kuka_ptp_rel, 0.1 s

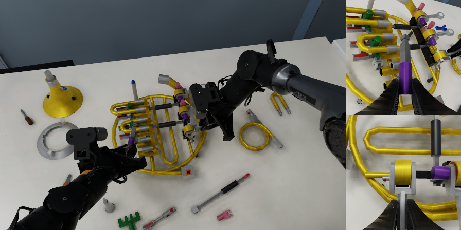R joints 13 113 -79 30 59 -95, 361 -110 105, -1 40 -92, 100 3 0, 10. L joints -35 73 -33 -84 -4 51, 298 87 156, 66 -52 -54, -31 -84 44, 14. Camera -5 37 736, 54 -9 -83, -17 -99 0

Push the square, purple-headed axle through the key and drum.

R: GRIP(0.0)
L: PTP_REL {A1 -5.30, A2 4.18, A3 -2.13, A4 0.52, A5 -4.53, A6 -7.73}
L: GRIP(0.0)
